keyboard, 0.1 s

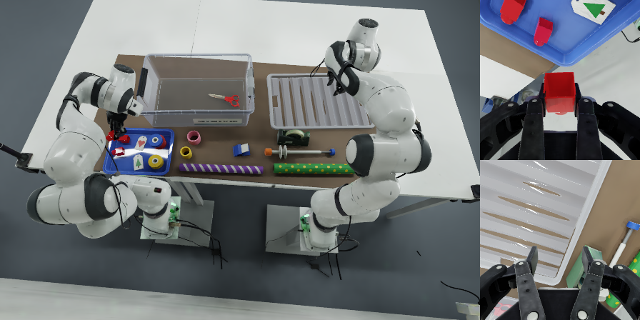R 452 923 764, -1 100 0, 34 0 -94, 59. L -551 966 533, -43 84 -33, 61 0 -79, 32. Camera 1171, 1 92 39, 100 -1 0

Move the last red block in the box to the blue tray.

R> x1 L> a10 f20 s10 q1 x32
